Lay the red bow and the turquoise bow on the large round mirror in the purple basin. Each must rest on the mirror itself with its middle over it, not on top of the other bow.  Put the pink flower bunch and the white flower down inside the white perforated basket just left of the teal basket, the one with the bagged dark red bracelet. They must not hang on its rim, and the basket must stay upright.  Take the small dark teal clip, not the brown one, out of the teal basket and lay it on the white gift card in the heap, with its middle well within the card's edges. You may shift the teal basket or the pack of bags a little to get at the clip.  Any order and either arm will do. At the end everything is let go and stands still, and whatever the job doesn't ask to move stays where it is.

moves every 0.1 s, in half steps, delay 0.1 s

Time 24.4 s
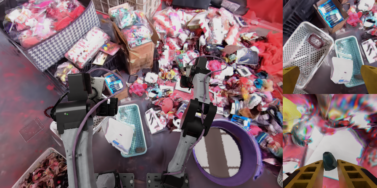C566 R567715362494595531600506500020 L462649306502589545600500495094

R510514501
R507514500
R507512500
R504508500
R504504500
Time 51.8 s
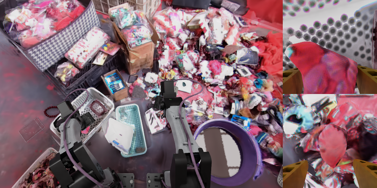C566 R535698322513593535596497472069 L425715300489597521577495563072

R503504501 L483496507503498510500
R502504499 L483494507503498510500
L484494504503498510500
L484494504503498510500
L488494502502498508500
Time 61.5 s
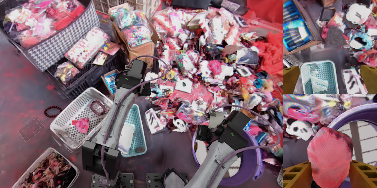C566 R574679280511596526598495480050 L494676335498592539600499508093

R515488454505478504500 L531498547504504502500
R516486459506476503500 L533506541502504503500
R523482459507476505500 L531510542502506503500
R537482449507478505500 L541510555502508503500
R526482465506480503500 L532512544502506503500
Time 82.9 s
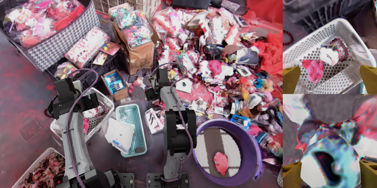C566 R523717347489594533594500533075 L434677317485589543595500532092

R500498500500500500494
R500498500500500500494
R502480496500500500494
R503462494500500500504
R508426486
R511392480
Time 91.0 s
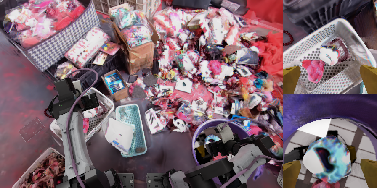C566 R594700276488593535594499533092 L434677317485589543595500532092

R490378478497500506500
R483404475496500509500
R480432472495502512500
R475470477494502513500
R481490483495502512500
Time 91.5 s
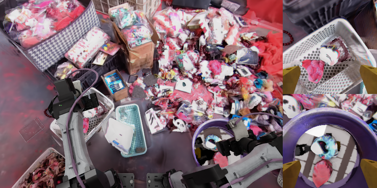C566 R595678275490593535594497534092 L434677317485589543595500532092

R489500488496502509500
R495502491
R500502493
R503502494
R504502495
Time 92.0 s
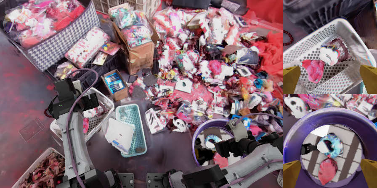C566 R593677274487593534594501534092 L434677317485589543595500532092

R503502498
R502504499
R502506499
R502506499
R502506499
R500504500
hold
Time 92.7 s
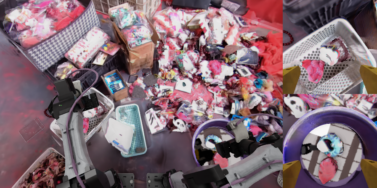C566 R594677274487593534594501533092 L434677317485589543595500532092

hold
hold
hold
hold
hold
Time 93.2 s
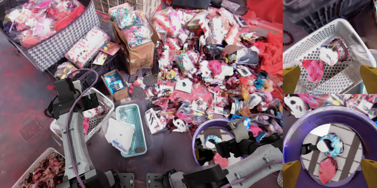C566 R594677274487593534594501533092 L434677317485589543595500532092

hold
hold
hold
hold
hold
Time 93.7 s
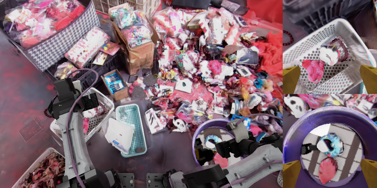C566 R594677274487593534594501533092 L434677317485589543595500532092

hold
hold
hold
hold
hold
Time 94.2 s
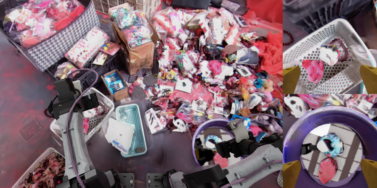C566 R594677274487593534594501533092 L434677317485589543595500532092

done
